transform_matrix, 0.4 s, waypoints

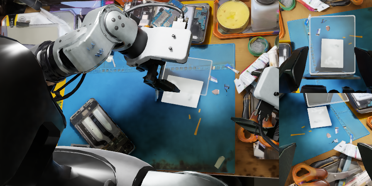R 194 -193 76, 29 80 -52, 94 -34 -1, 81. L 229 -76 98, -10 -52 -85, -99 14 3, 64. Camera 5 -201 729, 26 28 -92, 13 -96 -26
right matrix: 0.186 0.940 0.287 0.194 0.491 -0.342 0.801 -0.193 0.851 -0.008 -0.525 0.076; gripper: 0.081
left matrix: -0.108 -0.989 -0.097 0.229 -0.844 0.143 -0.516 -0.076 0.525 0.026 -0.851 0.098; gripper: 0.064

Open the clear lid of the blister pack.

right matrix: 0.186 0.939 0.288 0.194 0.491 -0.343 0.801 -0.194 0.851 -0.008 -0.525 0.076; gripper: 0.082
left matrix: -0.051 -0.995 -0.090 0.232 -0.700 0.100 -0.707 -0.057 0.713 0.027 -0.701 0.111; gripper: 0.052
